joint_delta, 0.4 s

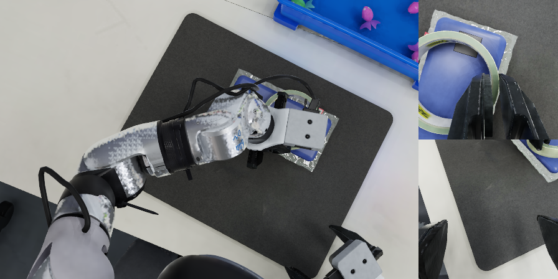R joints 7 -46 5 -26 19 24 51, 176 -99 65, 25 79 -56, 92 -38 -12, 83. L joints -56 23 -42 8 -1 59 -52, 301 -1 39, 14 -48 -87, -96 -28 0, 8. Camera 98 25 990, 16 8 -98, 46 -89 0

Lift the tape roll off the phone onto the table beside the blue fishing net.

R466497519496494532495500 L575661578357468532449492
